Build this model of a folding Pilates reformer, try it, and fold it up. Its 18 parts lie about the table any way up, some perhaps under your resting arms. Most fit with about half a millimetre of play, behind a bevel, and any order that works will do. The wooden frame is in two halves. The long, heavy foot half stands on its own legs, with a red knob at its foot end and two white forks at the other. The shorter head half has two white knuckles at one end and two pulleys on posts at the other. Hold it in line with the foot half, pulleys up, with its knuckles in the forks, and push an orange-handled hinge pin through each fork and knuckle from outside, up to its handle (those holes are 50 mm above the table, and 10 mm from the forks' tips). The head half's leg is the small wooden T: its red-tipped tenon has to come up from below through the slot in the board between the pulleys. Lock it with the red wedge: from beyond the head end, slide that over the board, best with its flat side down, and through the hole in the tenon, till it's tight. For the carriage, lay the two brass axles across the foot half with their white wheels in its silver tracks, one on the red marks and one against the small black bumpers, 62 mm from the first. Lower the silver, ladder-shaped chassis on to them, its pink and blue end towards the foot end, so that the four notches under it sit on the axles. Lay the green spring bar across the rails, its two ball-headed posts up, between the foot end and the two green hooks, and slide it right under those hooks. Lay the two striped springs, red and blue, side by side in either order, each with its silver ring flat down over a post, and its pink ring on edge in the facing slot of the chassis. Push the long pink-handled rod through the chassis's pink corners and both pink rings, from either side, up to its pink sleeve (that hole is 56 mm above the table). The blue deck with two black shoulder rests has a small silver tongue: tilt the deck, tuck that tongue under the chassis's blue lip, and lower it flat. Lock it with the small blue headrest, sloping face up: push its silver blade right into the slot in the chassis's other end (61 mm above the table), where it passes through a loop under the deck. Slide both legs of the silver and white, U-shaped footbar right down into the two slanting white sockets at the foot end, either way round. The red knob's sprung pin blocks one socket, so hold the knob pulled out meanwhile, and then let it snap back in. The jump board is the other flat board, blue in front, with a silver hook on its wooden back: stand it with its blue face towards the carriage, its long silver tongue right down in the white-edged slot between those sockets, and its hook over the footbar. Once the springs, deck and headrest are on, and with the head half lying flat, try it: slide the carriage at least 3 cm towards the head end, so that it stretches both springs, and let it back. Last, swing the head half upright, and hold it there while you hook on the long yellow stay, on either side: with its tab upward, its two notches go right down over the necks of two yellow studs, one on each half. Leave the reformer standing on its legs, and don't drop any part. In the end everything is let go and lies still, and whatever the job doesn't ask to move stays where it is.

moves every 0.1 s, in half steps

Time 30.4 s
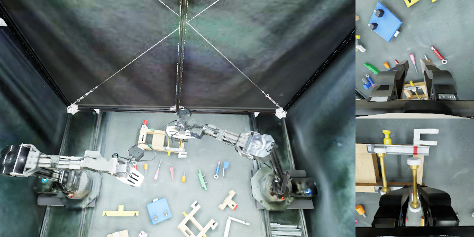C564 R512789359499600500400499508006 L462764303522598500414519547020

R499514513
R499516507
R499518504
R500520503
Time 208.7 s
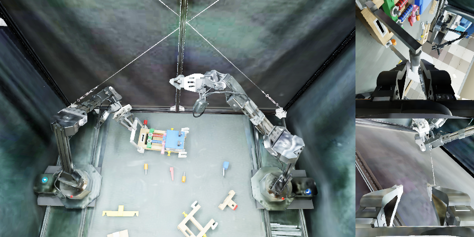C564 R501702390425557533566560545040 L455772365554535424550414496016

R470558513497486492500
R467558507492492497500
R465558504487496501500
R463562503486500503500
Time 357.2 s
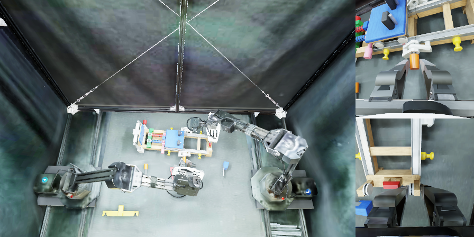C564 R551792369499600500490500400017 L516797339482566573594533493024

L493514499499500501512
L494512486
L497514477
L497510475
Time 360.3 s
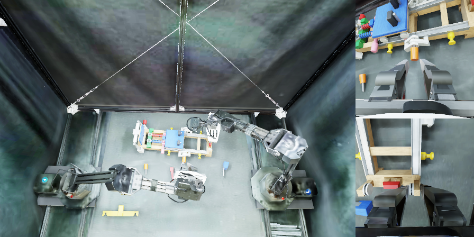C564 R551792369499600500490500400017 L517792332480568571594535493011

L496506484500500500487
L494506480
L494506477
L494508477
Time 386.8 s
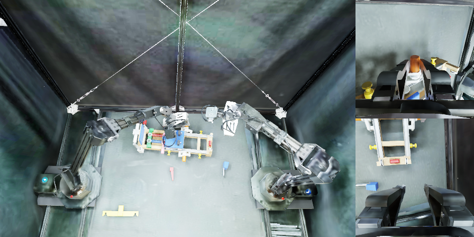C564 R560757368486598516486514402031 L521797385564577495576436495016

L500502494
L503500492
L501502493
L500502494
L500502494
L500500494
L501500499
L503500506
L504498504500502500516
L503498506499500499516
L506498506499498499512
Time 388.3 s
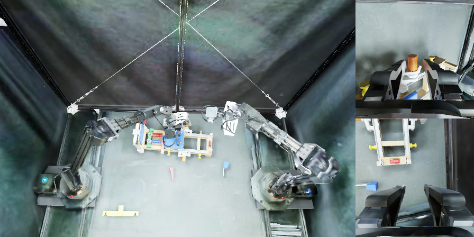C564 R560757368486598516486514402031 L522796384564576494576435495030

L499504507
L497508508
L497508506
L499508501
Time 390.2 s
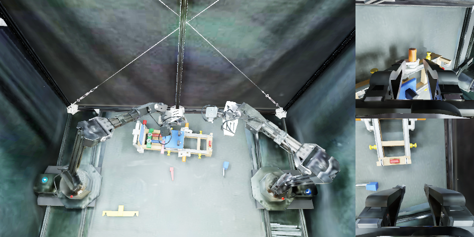C564 R560757368486598516486514402031 L516787384565576495575434494030

L480372460504512490500
L484370450503514492500
L487404436499512499500
L492436424494512506500
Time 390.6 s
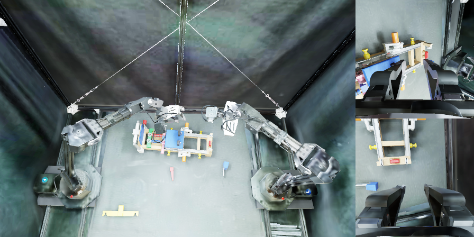C564 R560757368486598516486514402031 L513768377567574491573432490030

L497458415493512510500
L499482411493510516500
L496500411493508521500
L494514407491508525500
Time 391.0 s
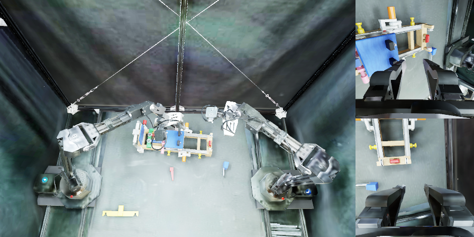C564 R560757368486598516486514402031 L512765363559579485579440491030

L496512431494506517500
L492512435496504518500
L483516429496502524500
L482516419496502527500
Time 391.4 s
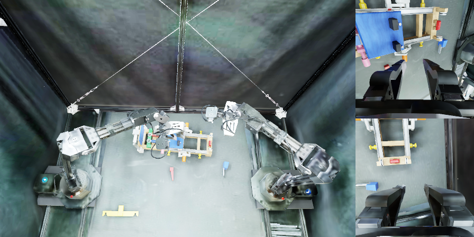C564 R560757368486598516486514402031 L510769350546587481588452493030

L479516414499502530500
L472518415501500533500
L475514426503500528500
L468512428507498530500
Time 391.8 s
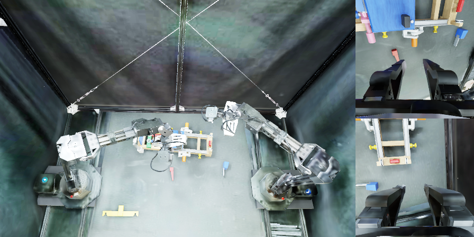C564 R560757368486598516486514402031 L507771339531593482594467495030

L462510428510496533500
L468508442508498525500
L465504442514496525500
L455506443518490530500
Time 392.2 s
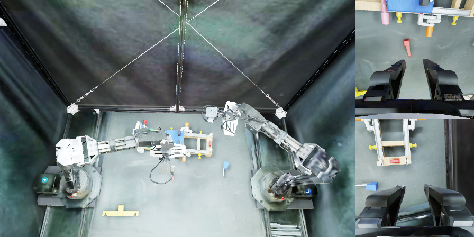C564 R560757368486598516486514402031 L501773330515598489599485500030

L462520442524488530500
L472536443527490527500
L494558466520494517500
L511578486511500511500
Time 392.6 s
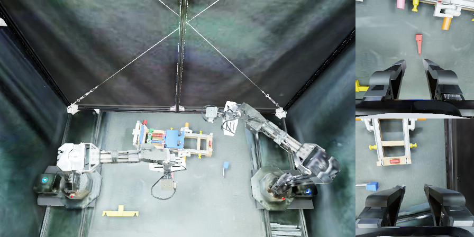C564 R560757368486598516486514402031 L498779321503600502600497506030

L521582499506502506500
L516562499504502504500
L511554497
L508550494
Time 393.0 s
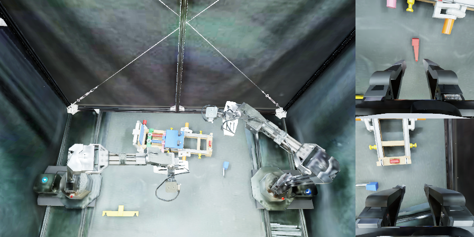C564 R560757368486598516486514402031 L501789322501600504600499506030

L507550493
L504542493
L503534494
L500528494
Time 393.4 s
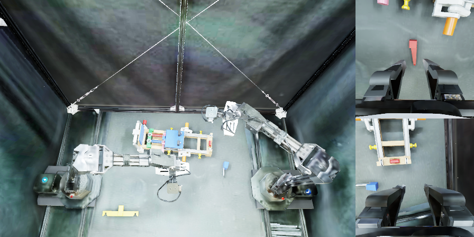C564 R560757368486598516486514402031 L502794322501600504600499506030

L499526493
L497526494
L497526494
L497526494
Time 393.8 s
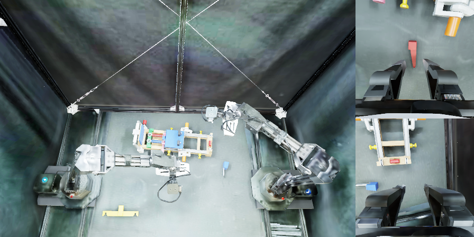C564 R560757368486598516486514402031 L502797322501600504600499506030

L497524494
L497516494
L496512496
L496510496
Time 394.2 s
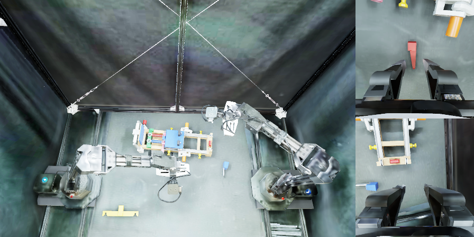C564 R560757368486598516486514402031 L502799322501600504600499506030

L497508494
L494510494
L496508496
L497504494
L499502496
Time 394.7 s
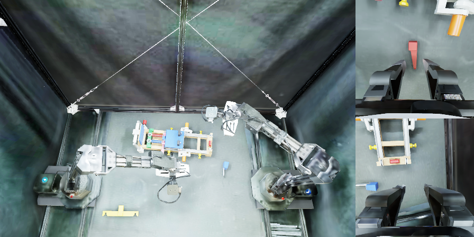C564 R560757368486598516486514402031 L502800321500600504600499505030

hold
hold
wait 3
L500518500
L501536501
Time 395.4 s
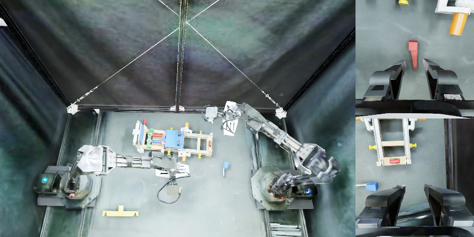C564 R560757368486598516486514402031 L502802321500600504600499505030

L500542503
L500538503
L500524503
L499516501
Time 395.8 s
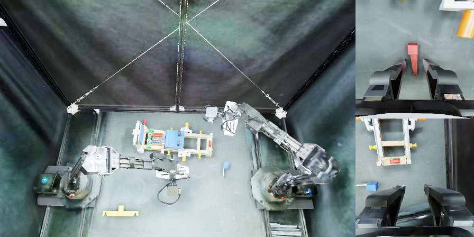C564 R560757368486598516486514402031 L502807321500600504600499505030

L500506503
L499502504
hold
hold
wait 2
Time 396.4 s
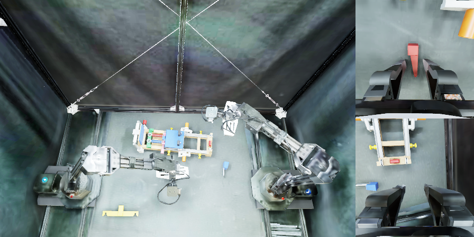C564 R560757368486598516486514402031 L502808321500600504600500505030

L501500501501500501469
L500500503501500501469
L501500501500500500483
L503498500500500500490
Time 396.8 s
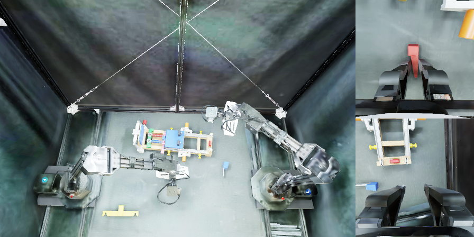C564 R560757368486598516486514402031 L502808321500600504600500505011

L503498500500500500490
L503498500500500500490
hold
hold
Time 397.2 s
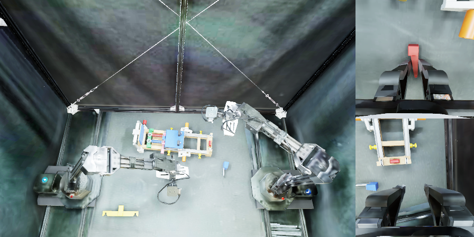C564 R560757368486598516486514402031 L502808321500600504600500505011

L503490500
L503482500
L501468499
L503454500
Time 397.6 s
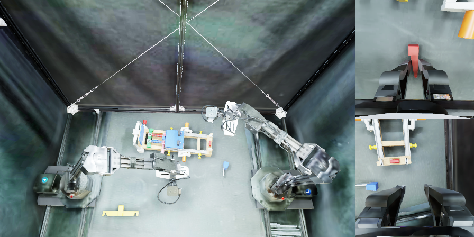C564 R560757368486598516486514402031 L501806322498600504600502505011

L503444500
L504440501
L504456501
L504472499
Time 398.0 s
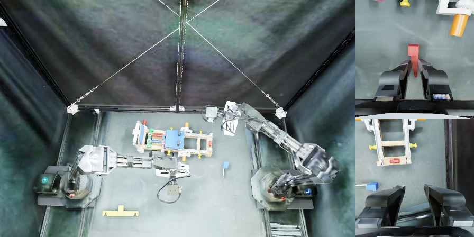C564 R560757368486598516486514402031 L501800322498600505600502505011

L501484499
L504484499
L504484499
L503484500
L504490499
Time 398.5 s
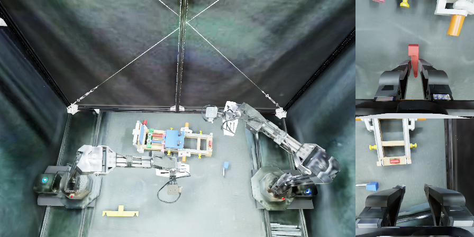C564 R560757368486598516486514402031 L502798322499600505600501505011

L503494500
hold
hold
hold
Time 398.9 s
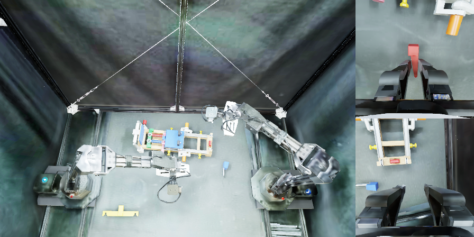C564 R560757368486598516486514402031 L502798322500600505600500505011

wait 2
R499492487493512504500 L501498470503506500490
R499486473487526507500 L504494442506512500490
R499484476489524506500 L503492443506510500490
R497480477492520506500 L500494432506512500490
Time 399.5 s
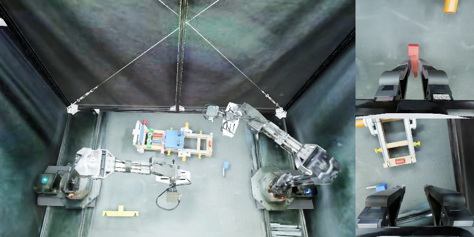C564 R560757365486598512474507404031 L503797314500600507600500499011

R494476475490520507500 L497490432507512499490
R494474472490524507500 L496492422508516497490
R493480482494516506500 L496494445507512499490
R492476475492520506500 L493494456510518501490
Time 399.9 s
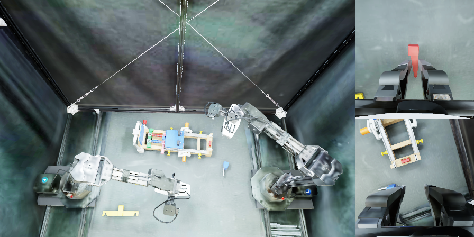C564 R561755361485599508460501408031 L503795302503599510599498490011

R493472465487528507500 L494492466514526503490
R492466455483534508500 L500486483518534501490
R492464452483534508500 L507480496518540501490
R493464450482534507500 L511478514520540503490
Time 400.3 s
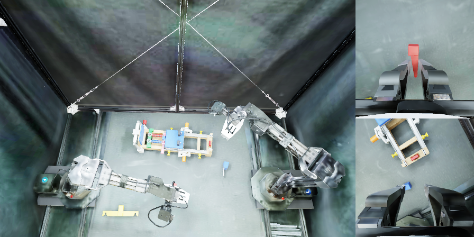C564 R561751355483599501441490420031 L504792299504598519595502469011

R494464449480534506500 L511478523521538504490
R494462449480534506500 L514476523521536504490
R497462449480534503500 L516474518521538504490
R499462448479534501500 L514474517521538504490
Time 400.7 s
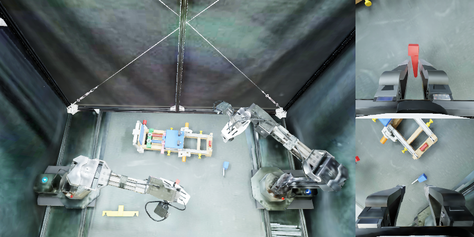C564 R561746346481598492424480438031 L506788304507595529585510449011

R499462448479534501500 L514474517523538506490
R499462448480532500500 L514472517523536509490
R500460446480532500500 L514470520523536509490
R503460446479532499500 L516470518524536510490
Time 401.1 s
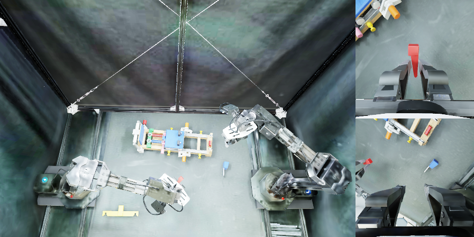C564 R562740338479596484412475461031 L508783307510592539571521432011

R503460446479532496500 L516468518525536509490
R506462446477532494500 L516466518525534509490
R507462445477532494500 L516466518527534510490
R510460445479532493500 L516464516525534511490
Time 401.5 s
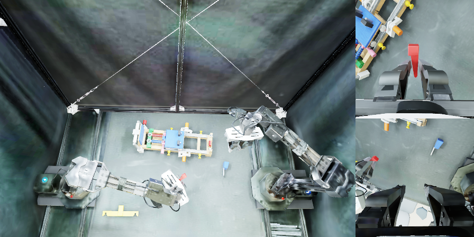C564 R564734329479595475404475486031 L511777310514586549553535423011

R510460445477530491500 L516462516525534511490
R504468453480526492500 L514462514524530510490
R499478465483522492500 L513468513523526509490
R494484475484518493500 L510472510520522508490
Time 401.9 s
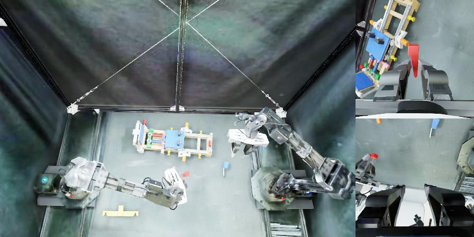C564 R565730322479592468402480507031 L513772313518581557536548420011

R496488482490510496500 L507482507514514506490
R492494492493508496500 L504490504508506503490
R486500494493510496500 L503494503
R480504497492512494500
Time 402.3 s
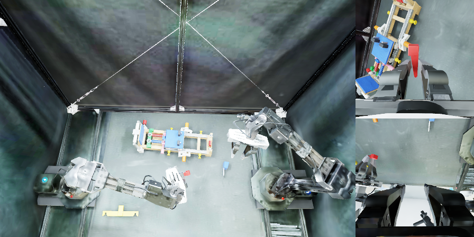C564 R564729321479591465403484516031 L513770313518579559533551421011

R479504496490512493500
R480504497490510493500
R486504497494504497500
R492502497
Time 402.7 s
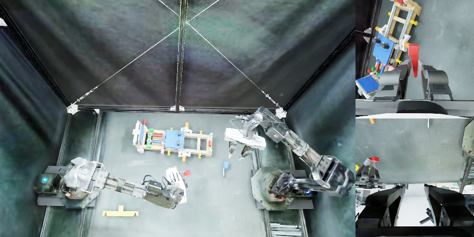C564 R562730320479591463403487522031 L514770313519578559532552421011

R493500499
R494500497
R494500497
R496500499
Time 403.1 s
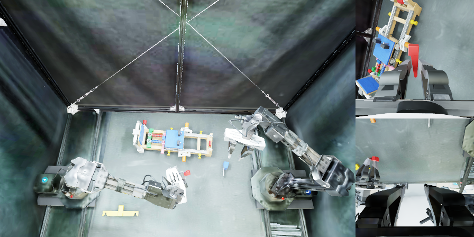C564 R562730320480590462403487522031 L514770313519578560532552421011

hold
hold
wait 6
R486506500492512494500
R470514501483524489500
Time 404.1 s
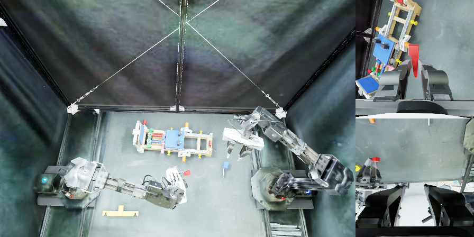C564 R559731320480589459405492529031 L514770313519578560532553421011

R460518503480530486500
R458520503479532484500
R458520503480532483500
R459522501480532483500
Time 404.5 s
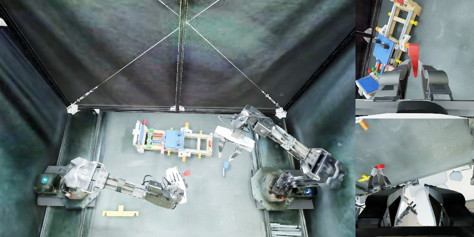C564 R553734321481586453411506546031 L514770313519578560532553421011

R459522501480532483500
R460522503480532483500
R460524503480532480500
R462522501480532480500
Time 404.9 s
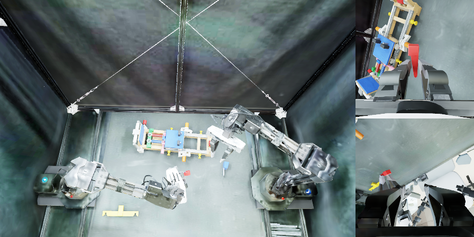C564 R546739321481582446425523561031 L514770313519578560532553421011

R463522500480532480500
R463522500480530480500
R465524499482530479500
R465524499482530479500
